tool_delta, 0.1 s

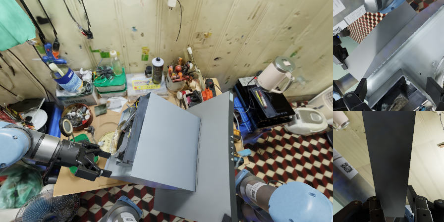R 258 603 -44, 38 -30 87, -82 -55 16, 39. L -134 611 116, 84 53 -12, -26 59 76, 87. Camera 979, 8 87 48, 100 -9 0

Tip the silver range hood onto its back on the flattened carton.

R500500500500500500461 L502497507500500500500
